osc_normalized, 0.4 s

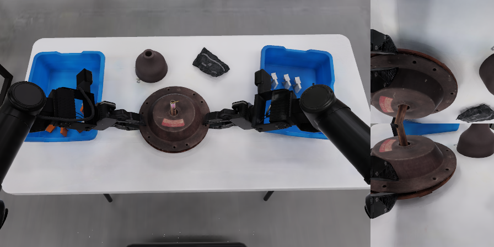R 480 -73 56, 15 70 -70, -14 -69 -71, 19. L 479 145 55, 13 -65 -75, 15 -74 66, 20. Camera 147 5 864, 38 -1 -93, -1 -100 0

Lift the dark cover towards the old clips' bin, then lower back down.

[0.007, -0.082, -0.023, 0.003, 0.003, 0.006, 0.79, 0.010, 0.082, -0.027, -0.010, 0.000, 0.005, 0.79]
